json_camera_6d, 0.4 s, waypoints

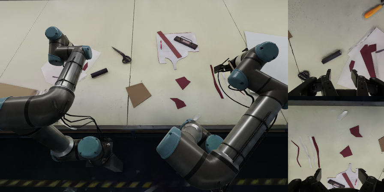R 453 -139 865, -2 8 100, -100 -1 -2, 88. L -467 -267 1090, 3 20 98, -100 -4 4, 52. Camera 1083, -1 -52 -85
{"right": {"position": [0.453, -0.139, 0.865], "rotation": [-0.007, 0.996, -0.085, -1.000, -0.009, -0.017], "gripper": 0.088}, "left": {"position": [-0.467, -0.267, 1.090], "rotation": [-0.044, 0.979, -0.199, -0.999, -0.037, 0.040], "gripper": 0.052}}

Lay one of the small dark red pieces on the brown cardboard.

{"right": {"position": [0.453, -0.139, 0.865], "rotation": [-0.007, 0.996, -0.085, -1.000, -0.009, -0.017], "gripper": 0.088}, "left": {"position": [-0.520, -0.316, 1.239], "rotation": [-0.125, 0.914, -0.385, -0.992, -0.102, 0.079], "gripper": 0.052}}
